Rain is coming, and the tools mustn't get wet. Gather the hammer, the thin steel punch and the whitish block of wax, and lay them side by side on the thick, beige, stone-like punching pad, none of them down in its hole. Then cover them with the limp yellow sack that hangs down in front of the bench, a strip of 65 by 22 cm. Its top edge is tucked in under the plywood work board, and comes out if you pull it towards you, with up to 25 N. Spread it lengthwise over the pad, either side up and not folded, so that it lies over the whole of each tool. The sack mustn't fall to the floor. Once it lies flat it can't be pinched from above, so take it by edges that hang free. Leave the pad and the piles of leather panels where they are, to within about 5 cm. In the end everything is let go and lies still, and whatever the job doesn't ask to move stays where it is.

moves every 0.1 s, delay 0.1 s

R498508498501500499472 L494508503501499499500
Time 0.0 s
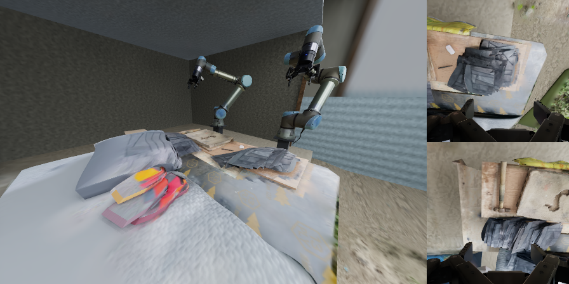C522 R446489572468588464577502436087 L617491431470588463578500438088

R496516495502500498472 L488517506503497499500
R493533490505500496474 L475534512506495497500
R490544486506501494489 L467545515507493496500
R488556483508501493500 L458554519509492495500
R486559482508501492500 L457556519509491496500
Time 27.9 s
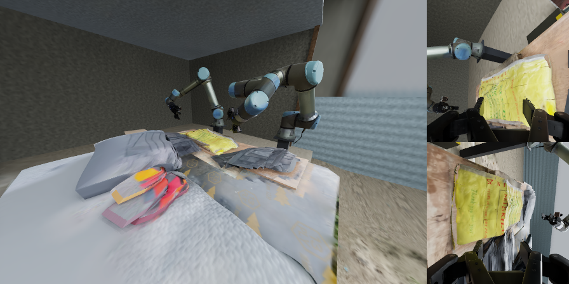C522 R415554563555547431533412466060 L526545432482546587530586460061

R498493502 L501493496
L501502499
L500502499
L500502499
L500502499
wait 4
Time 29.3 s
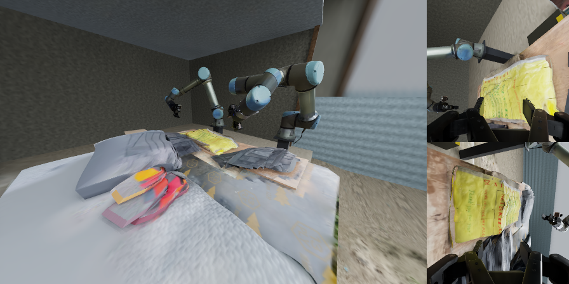C522 R414550564555547431533412466060 L526541430482546587530587460061

hold
hold
hold
hold
hold
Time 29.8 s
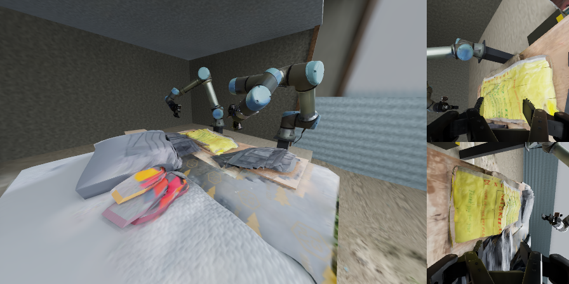C522 R414550564555547431533412466060 L526541430482546587530587460061

done
